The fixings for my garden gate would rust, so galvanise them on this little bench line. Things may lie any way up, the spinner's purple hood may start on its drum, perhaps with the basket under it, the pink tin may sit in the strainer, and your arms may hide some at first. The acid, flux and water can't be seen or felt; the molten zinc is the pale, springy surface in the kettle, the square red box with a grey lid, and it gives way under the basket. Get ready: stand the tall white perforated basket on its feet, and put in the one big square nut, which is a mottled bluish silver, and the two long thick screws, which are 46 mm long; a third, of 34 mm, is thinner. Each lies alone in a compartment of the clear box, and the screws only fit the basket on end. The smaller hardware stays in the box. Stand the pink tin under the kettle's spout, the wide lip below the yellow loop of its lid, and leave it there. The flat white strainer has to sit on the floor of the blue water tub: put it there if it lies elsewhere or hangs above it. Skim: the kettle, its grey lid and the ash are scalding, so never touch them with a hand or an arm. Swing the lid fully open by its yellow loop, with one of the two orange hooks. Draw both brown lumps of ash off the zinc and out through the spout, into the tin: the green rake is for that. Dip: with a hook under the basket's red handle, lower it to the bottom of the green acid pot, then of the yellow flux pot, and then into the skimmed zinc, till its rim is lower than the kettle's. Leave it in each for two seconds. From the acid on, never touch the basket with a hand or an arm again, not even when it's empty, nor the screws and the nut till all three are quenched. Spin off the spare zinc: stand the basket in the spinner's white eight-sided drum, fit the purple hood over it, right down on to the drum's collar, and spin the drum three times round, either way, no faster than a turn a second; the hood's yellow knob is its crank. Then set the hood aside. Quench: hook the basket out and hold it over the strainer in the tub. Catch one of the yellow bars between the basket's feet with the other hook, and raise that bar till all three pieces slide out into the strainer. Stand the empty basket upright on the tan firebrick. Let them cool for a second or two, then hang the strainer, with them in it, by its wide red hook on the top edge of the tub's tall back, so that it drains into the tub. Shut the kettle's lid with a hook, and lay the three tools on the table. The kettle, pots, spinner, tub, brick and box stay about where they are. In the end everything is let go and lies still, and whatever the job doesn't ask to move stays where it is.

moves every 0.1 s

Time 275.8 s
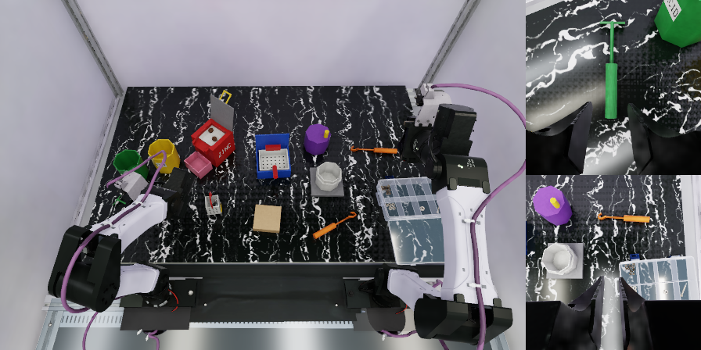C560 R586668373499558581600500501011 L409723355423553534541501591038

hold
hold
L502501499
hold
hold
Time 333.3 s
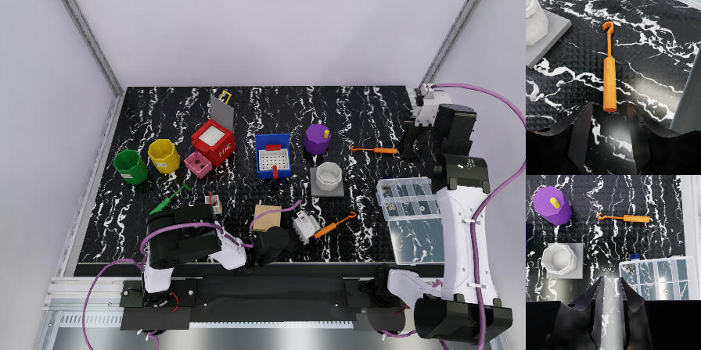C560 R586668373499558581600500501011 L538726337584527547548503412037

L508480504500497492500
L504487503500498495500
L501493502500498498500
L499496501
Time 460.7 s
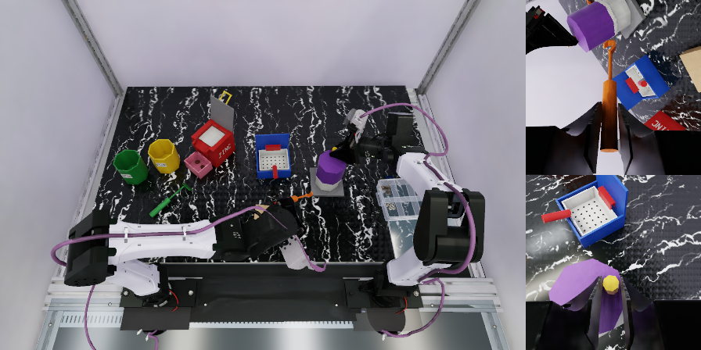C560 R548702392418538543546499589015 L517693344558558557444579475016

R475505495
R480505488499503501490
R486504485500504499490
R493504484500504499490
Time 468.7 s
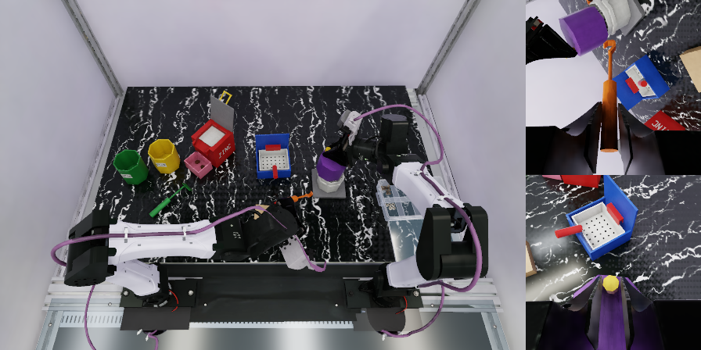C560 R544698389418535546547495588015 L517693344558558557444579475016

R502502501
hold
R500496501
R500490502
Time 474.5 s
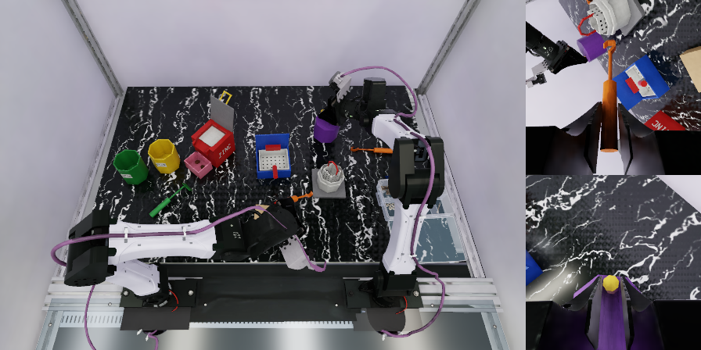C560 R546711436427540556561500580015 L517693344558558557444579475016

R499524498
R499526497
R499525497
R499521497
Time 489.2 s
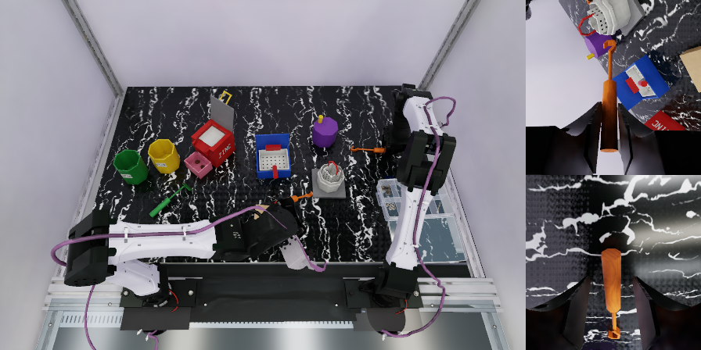C560 R604737415521598499490501400040 L517693344558558557444579475016

R501496500
R501496500
R500496500
R499496500
R498497500
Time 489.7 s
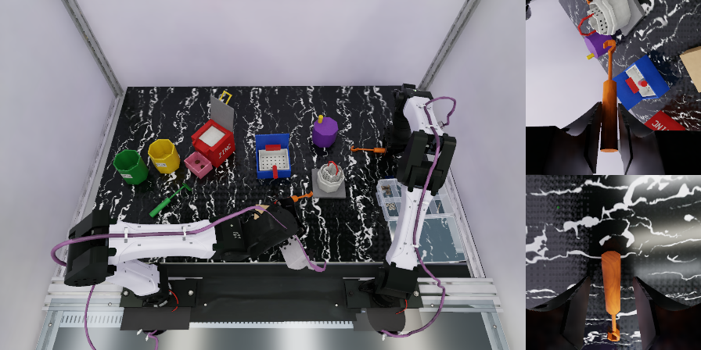C560 R605737415522598498490501400040 L517693344558558557444579475016

R498496500
R498497500
R498497500
R498498500
R498499500
R498500500
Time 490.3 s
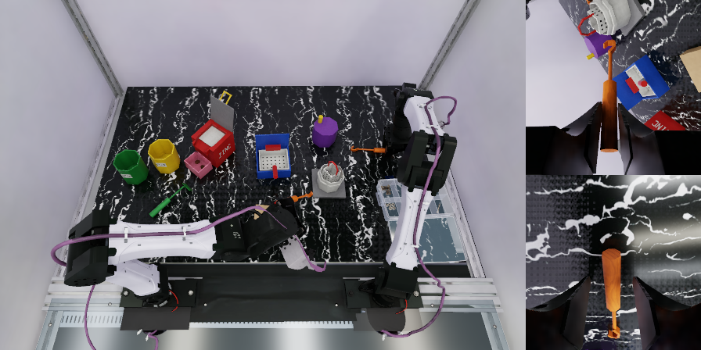C560 R605736415522598499490501400040 L517693344558558557444579475016

R498501500
R498501500
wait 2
R498501501499500500460
R499501501499500500460
R499500501499500500473
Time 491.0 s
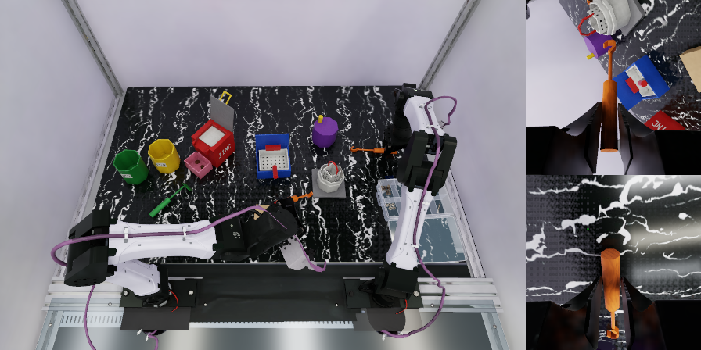C560 R605736414522598498490500400016 L517693344558558557444579475016

R500500503500501500486
R501501504501501500486
R500502503501501500486
R500505501
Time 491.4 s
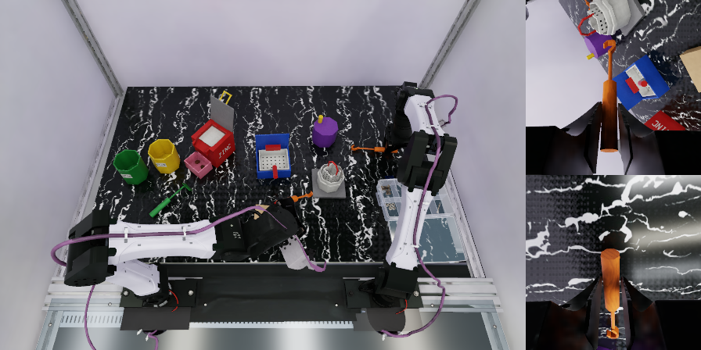C560 R605735415522598498490501400016 L517693344558558557444579475016

R500505501
R500505501
R500505501
R500505501
R500505501
R500504500
R500504499
R500504499
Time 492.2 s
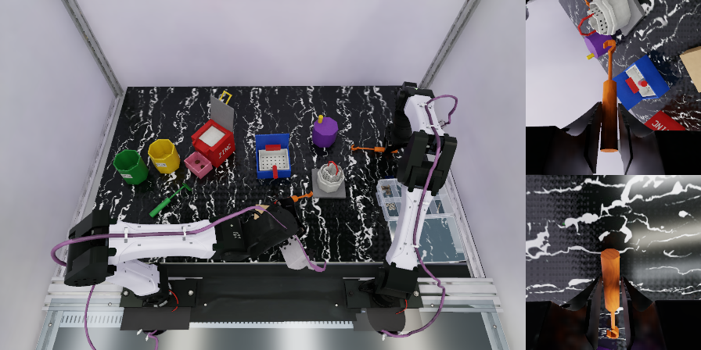C560 R605735415522598498489501401016 L517693344558558557444579475016

R500504499
R499503499
R499502499
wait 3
R500488499 L509498512497501502490
R500476500 L518497523493502504490
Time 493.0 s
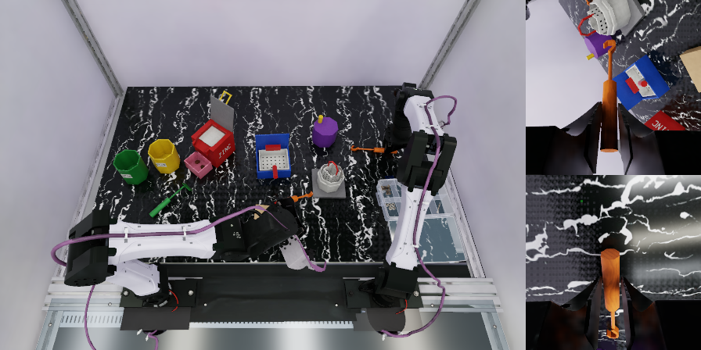C560 R605736415522598498489500401016 L518692344558559556444579475016

R500468502 L524495528491503505490
R497463508506496499490 L526493534491502504490
R493464510510492498490 L523495531491503505490
R491469510511490497490 L521498527492503505490
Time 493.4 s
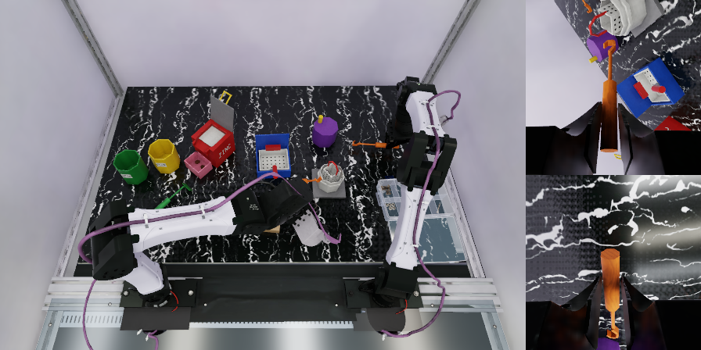C560 R605732416522598499490502400016 L525688356556564553443576469016

R489462515516488497490 L521495529493501503490
R488452522521487496490 L521492529495500501490
R487448524524486496490 L522488531497499500490
R490454521520489497490 L516492522
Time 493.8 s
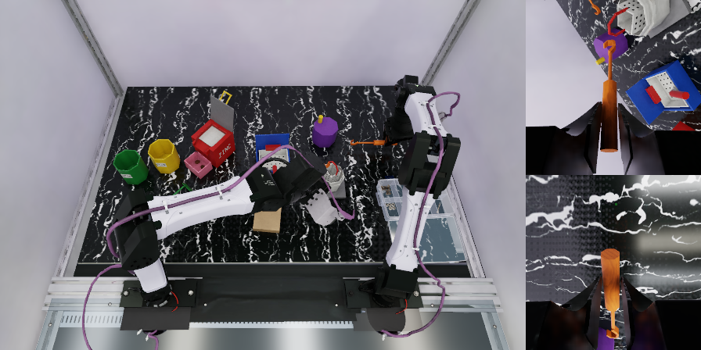C560 R603727418523597511499512401016 L532684366555565553445576465016

R489456521521487496490 L512504515
R488457520523485496490 L510516508498502501490
R485456516525482495490 L507517503498502501490
R483448519528481494490 L505514500498502501490
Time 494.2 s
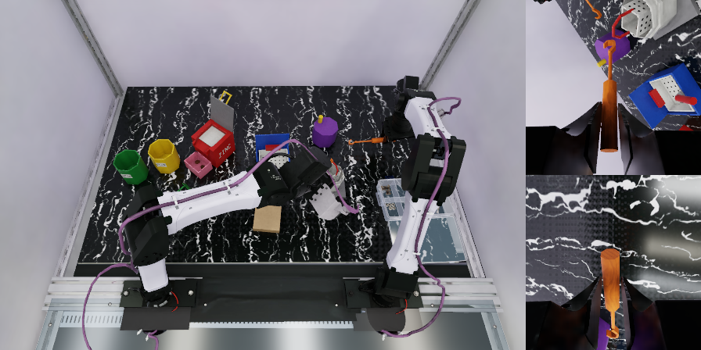C560 R600724418523594525509523403016 L534686369554565552444575464016

R483441524531480493490 L503508499
R482440527533480493490 L502507499
R481443526532480493490 L502507499
R481444524532480494490 L502507499
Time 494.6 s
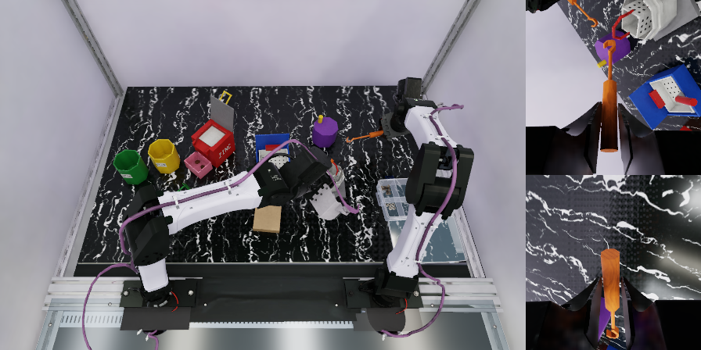C560 R596716420521586546523542412016 L534686369555565552444575464016

R481443525532480494490 L502507499
R480442524533480494490 L501506500
R479439524533480493490 L501504500
R477438523534479493490 L500503501
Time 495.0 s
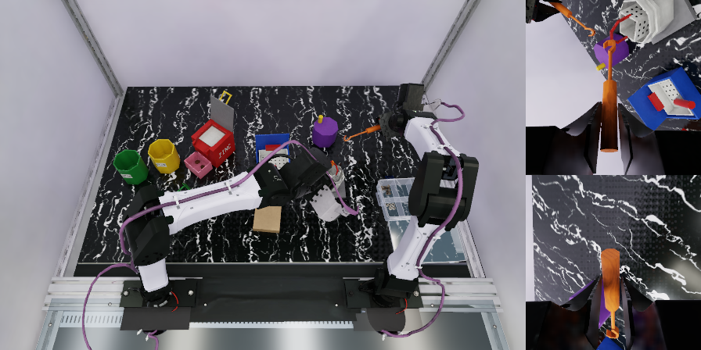C560 R592711422514575564536556426016 L535687368556566551444575464016

R476436522534479493490 L500503501
R476436521535479494490 L499503501
R476435520535479494490 L499502501
R476434518536479493490
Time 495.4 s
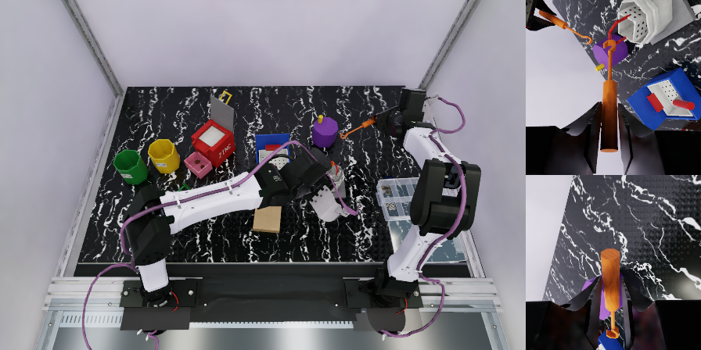C560 R588705424506563577546567442016 L535688368555566551444574464016

R476432517536479493490
R476431515536479492490
R478429514537479492490
R480429512537480492490
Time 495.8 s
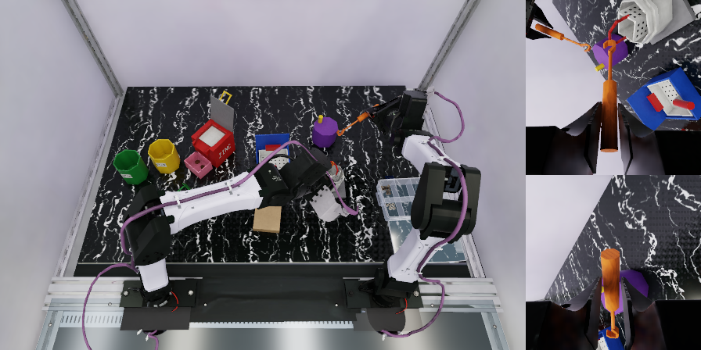C560 R582699427492544589555577467016 L534688368555566551444574464016

R481433510537480492490
R481435509536480492490
R483438508534482492490
R487443506531485492490
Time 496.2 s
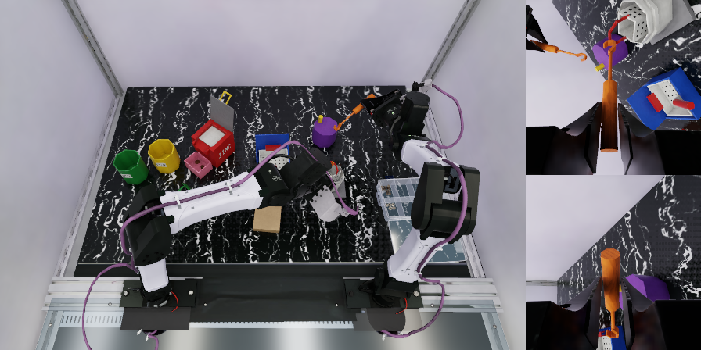C560 R576690430479524595560580493016 L534688368555566551444574464016

R490451505527488492490
R491460503523490493490
R494468502519492494490
R495474504518492494490
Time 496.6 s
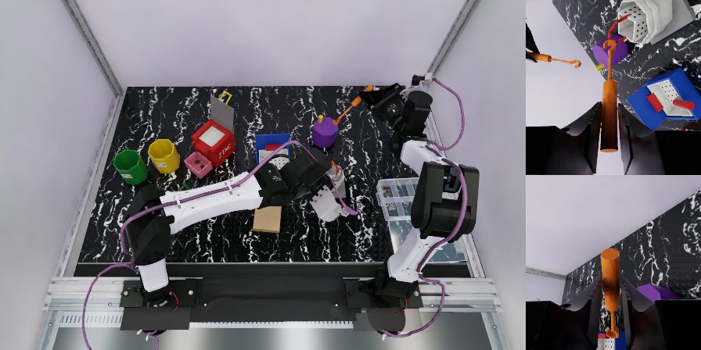C560 R574684431472512595561578508016 L534688368555566551444574464016

R496478506517492494490
R497478505515493494490
R498476502514495495490
R499472501513497495490
